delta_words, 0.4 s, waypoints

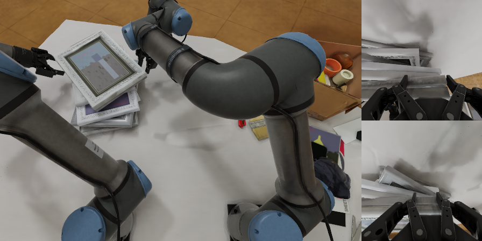R -173 626 548, -37 87 -33, 66 -1 -75, 50. L -556 634 567, 59 74 32, -48 0 88, 88. Camera 754, 0 91 42, 100 0 0

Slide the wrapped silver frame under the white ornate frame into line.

R left 2 up 3 near 22 cw 4 L right 4 down 2 away 5 cw 4 close 1
